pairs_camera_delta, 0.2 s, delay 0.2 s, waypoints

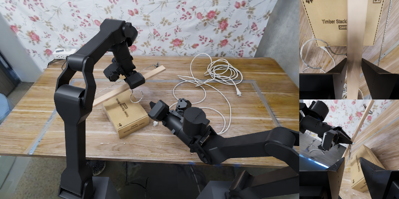R 18 24 609, -61 -52 59, 48 35 80, 32. L -75 -70 701, 15 61 77, -49 -63 60, 24. Camera 627, -1 -69 -73

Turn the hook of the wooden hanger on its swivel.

R: position x=-6 y=+1 z=+7 rotation rx=-0.2 ry=-2.1 rz=+3.2 | L: position x=+4 y=-3 z=+0 rotation rx=+0.1 ry=-2.2 rz=-2.9 grip=-24
